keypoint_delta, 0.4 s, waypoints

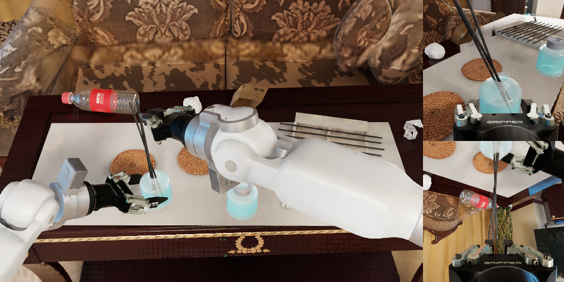R -140 635 680, -60 39 69, -77 -8 -63, 15. L -141 851 666, 71 50 50, 58 0 -82, 68. Camera 886, -2 72 69, 100 2 0

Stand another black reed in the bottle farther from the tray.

R508494492503499503496498497 L500500500494500508506500492
